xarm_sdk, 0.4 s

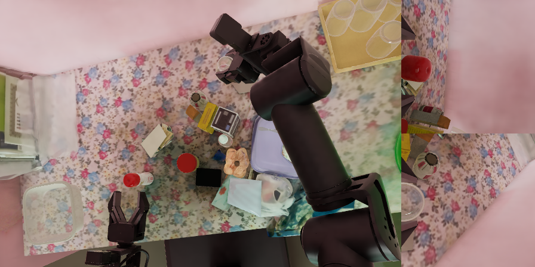R 527 -202 152, 30 57 -76, 82 -57 -10, 48. L 241 115 124, 98 -15 -10, -14 -98 11, 69. Camera 259 -257 870, 15 20 -97, -14 -97 -22
right.set_servo_cartesian([526.6, -202.0, 152.1, -172.4, -39.6, 50.2])
right.set_gripper_position(386)
left.set_servo_cartesian([241.1, 115.4, 123.5, 131.7, -81.3, 40.0])
left.set_gripper_position(549)

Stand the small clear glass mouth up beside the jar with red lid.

right.set_servo_cartesian([469.0, -167.1, 205.5, -160.9, -51.3, 46.7])
right.set_gripper_position(284)
left.set_servo_cartesian([247.6, 104.7, 174.4, 102.3, -68.5, 58.5])
left.set_gripper_position(554)
